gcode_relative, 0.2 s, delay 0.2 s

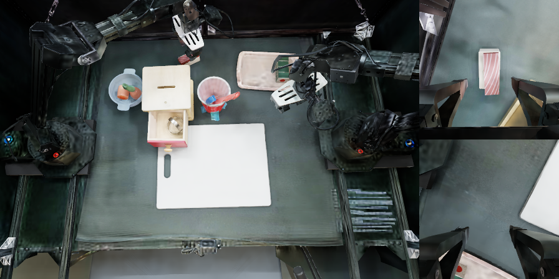R 94 -259 102, -15 -7 -99, -42 91 0, 50. L 327 59 60, -1 0 -100, -90 -44 1, 62. Camera -185 -16 793, 25 1 -97, -2 -100 -1

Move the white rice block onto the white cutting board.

T1 G91 G1 X0.0 Y0.0 Z0.0 A0.0 B0.0 C0.0 S50.8
T2 G91 G1 X-0.5 Y-0.6 Z-14.8 A0.0 B0.0 C0.0 S62.5
